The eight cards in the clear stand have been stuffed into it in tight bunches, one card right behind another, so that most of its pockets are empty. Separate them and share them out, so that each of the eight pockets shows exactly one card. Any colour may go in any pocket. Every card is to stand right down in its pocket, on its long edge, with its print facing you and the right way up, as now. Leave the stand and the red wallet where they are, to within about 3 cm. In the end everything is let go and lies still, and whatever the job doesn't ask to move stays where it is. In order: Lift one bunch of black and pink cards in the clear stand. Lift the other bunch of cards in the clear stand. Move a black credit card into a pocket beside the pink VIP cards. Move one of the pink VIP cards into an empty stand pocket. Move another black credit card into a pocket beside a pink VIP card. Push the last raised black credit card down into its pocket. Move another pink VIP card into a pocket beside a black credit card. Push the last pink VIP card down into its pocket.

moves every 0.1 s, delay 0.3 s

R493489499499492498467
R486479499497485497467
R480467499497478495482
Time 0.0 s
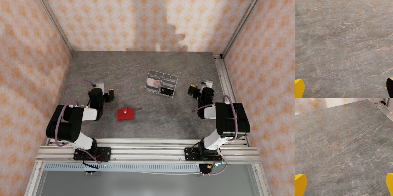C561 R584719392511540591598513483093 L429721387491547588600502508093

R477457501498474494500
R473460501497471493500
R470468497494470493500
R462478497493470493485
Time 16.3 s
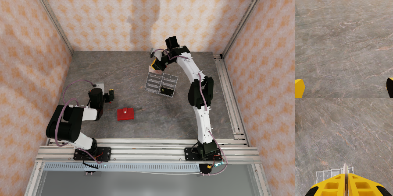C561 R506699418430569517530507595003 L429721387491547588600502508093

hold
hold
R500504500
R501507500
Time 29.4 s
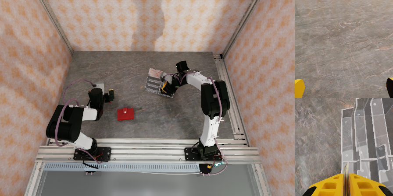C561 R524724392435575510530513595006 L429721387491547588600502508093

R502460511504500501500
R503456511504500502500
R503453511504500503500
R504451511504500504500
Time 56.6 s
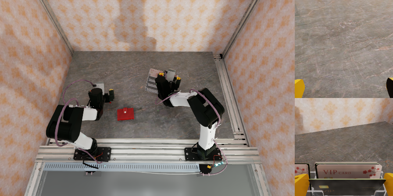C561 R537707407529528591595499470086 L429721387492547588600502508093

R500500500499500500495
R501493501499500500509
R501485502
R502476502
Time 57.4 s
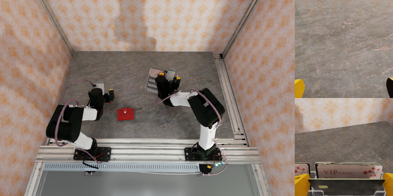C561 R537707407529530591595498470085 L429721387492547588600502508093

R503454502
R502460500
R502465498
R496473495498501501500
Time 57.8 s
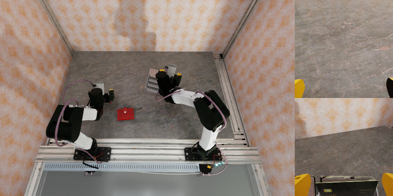C561 R537698407528530591596499471084 L429721387492547588600502508093

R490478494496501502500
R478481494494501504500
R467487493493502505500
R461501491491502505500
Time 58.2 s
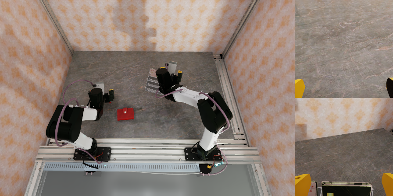C561 R536693408529533590596497471084 L429721387492547588600502508093

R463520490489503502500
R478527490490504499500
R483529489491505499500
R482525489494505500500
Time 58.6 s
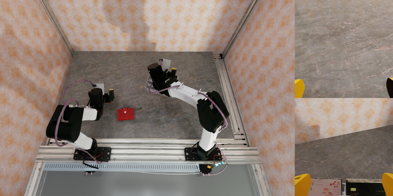C561 R523690407523540589596502474084 L429721387492547588600502508093

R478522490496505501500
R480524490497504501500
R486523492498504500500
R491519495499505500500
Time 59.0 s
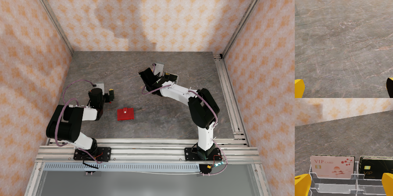C561 R517699404524548584596500473084 L429721387492547588600502508093

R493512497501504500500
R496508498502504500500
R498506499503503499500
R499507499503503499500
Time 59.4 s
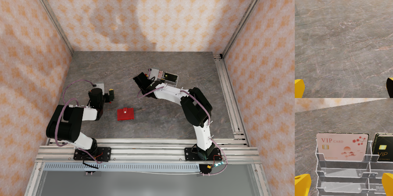C561 R511709401524553582596499473084 L429721387492547588600502508093

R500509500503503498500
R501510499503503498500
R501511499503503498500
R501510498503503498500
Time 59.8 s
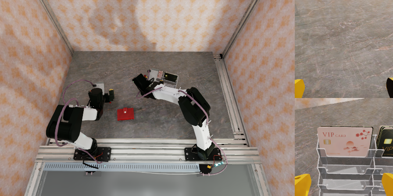C561 R510711401524553581596500472084 L429721387492547588600502508093

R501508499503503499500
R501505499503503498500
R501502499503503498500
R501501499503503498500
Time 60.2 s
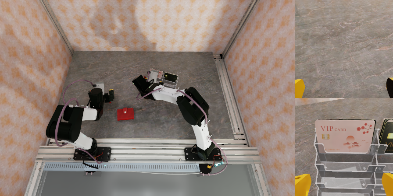C561 R510714401524553581596500472084 L429721387492547588600502508093

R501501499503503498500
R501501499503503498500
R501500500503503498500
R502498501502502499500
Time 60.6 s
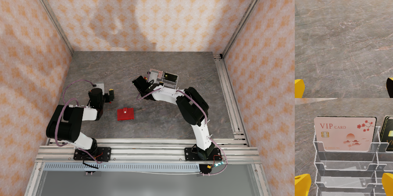C561 R510715401524553581596500472084 L429721387492547588600502508093

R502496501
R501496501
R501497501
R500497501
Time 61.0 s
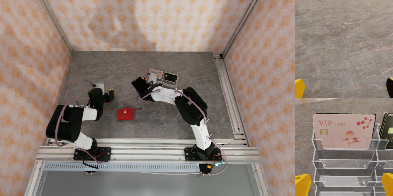C561 R510716400526552582595499470084 L429721387492547588600502508093

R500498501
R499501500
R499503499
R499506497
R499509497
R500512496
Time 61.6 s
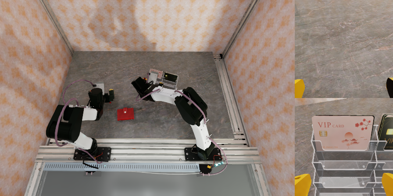C561 R510716400527551582595499470084 L429721387492547588600502508093

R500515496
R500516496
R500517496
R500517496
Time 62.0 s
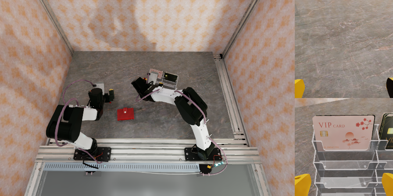C561 R510716400526550582595501469084 L429721387492547588600502508093

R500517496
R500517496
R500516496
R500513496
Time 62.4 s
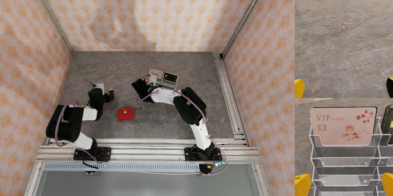C561 R510719400526551582595501469084 L429721387492547588600502508093

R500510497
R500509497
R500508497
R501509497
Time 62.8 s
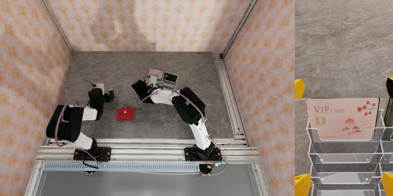C561 R510721400526551582595501469084 L429721387492547588600502508093

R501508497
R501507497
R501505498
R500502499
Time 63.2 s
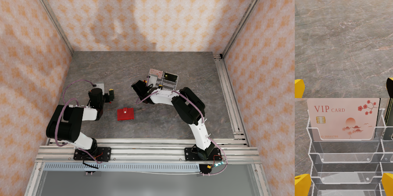C561 R510722400526551582595501469084 L429721387492547588600502508093

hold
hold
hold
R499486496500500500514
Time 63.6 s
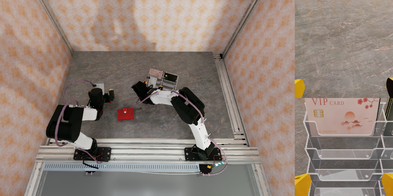C561 R510723399526551582595500470084 L429721387492547588600502508093

R499472492500500500510
R502460491499497501506
R504447494499494503500
R510437501497488507500
R514441503493481508500
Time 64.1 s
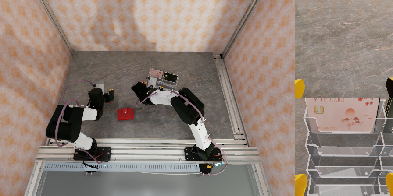C561 R510724397527552581596496471093 L429721387492547588600502508093

R518452506490476507500
R517460507489473507500
R513467510488470508500
R510470511489468509500
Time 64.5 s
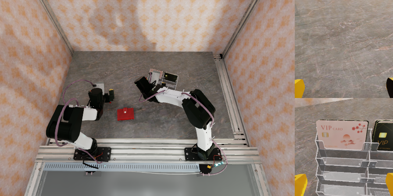C561 R513709397517555582598503478093 L429721387492547588600502508093

R513477515489466509500
R513479518489465510500
R512478520491464511500
R508472522493464513500
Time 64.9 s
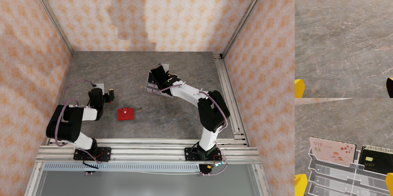C561 R522703403498564576600508496093 L429721387492547588600502508093

R506476522493463513500
R506487519491463511500
R503500513490466510500
R499505507492470509500
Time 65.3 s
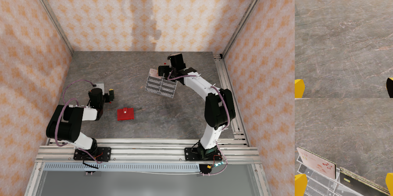C561 R532700413476571567597518516093 L429721387492547588600502508093

R492503498495475509500
R489501495498480508500
R489497496500485507500
R491495500502488507500
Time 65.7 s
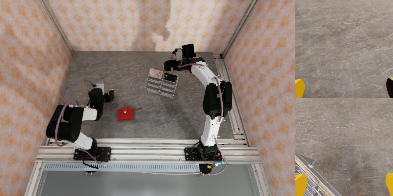C561 R538703421459575552590526534093 L429721387492547588600502508093

R494495502502490506500
R495492503503492506500
R496490502503493506500
R495490502504493506500
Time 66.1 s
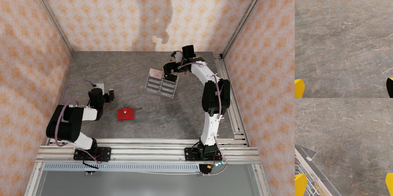C561 R536708420452576545586530541093 L429721387492547588600502508093

R495492502504493506500
R495495501504493506500
R495495501504494506500
R495495500503494506500
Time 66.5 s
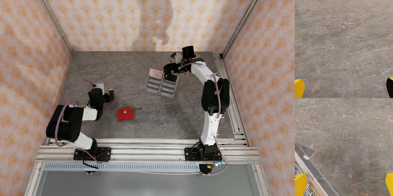C561 R537710420452576543585530542093 L429721387492547588600502508093

R495492501503494506500
R495490502503494506500
R495491501503494506500
R495490501503494506500
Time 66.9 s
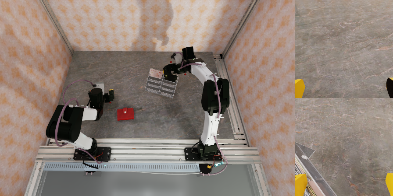C561 R536711420451576543585531542093 L429721387492547588600502508093

R496490501503495505500
R496491501503496504500
R495493500502497503500
R496494500
